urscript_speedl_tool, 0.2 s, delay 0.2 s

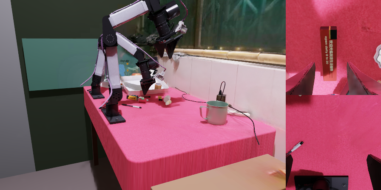R 117 57 1034, 42 89 17, 37 0 -93, 87. L 16 322 1333, 26 96 -1, -2 0 -100, 36. Camera 357, 0 25 97, 100 0 0

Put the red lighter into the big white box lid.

speedl(in_tool([0.000, 0.000, 0.000, 0.00, 0.00, 0.00]), a=5) # right
rq_move(0) # right
speedl(in_tool([-0.005, 0.001, 0.025, 0.00, 0.00, 0.00]), a=5) # left
rq_move(151) # left
